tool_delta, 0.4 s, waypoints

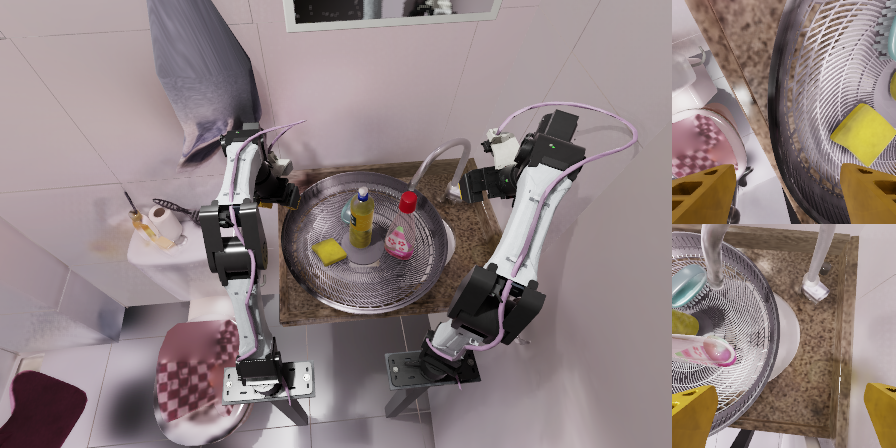R 317 631 499, -11 85 51, 98 0 20, 87. L -156 791 570, 24 97 5, 95 -22 -23, 61. Camera 930, -1 84 54, 100 1 0

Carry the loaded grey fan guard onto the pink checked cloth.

R500500500500500500501 L498497578500500500480
